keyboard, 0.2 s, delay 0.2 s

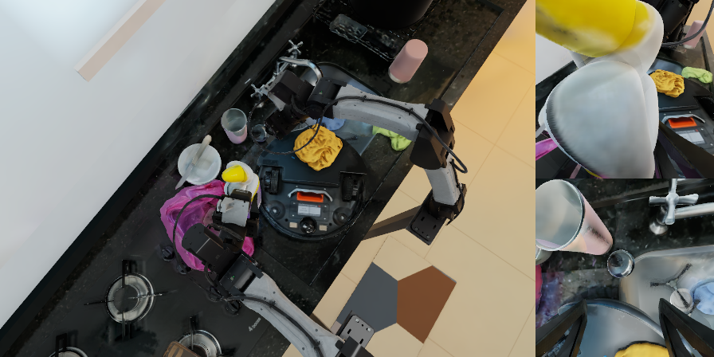R 27 867 410, -41 90 16, 65 17 74, 77. L -57 761 165, 20 41 89, 98 -5 -19, 50. Camera 1135, 0 96 27, 100 0 0

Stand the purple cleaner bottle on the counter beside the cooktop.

R> a5 f7 e1 L> d5 r1 s16 q1 x18
